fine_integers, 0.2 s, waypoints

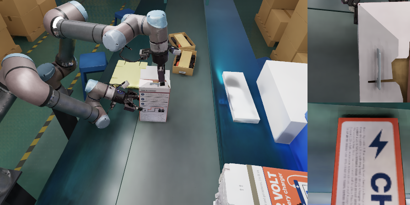R 610 209 117, 90 8 -42, -9 100 1, 69. L 726 186 333, 12 1 -99, -10 100 0, 88. Camera 789 -594 961, -10 70 -71, 99 14 0
60954,20926,11660,-821,20031,626,6912,72632,18630,33314,-1466,30209,94,8760

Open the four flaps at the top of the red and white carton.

60759,21009,11270,-880,20101,607,2869,71938,18426,34482,-1460,30249,116,8747
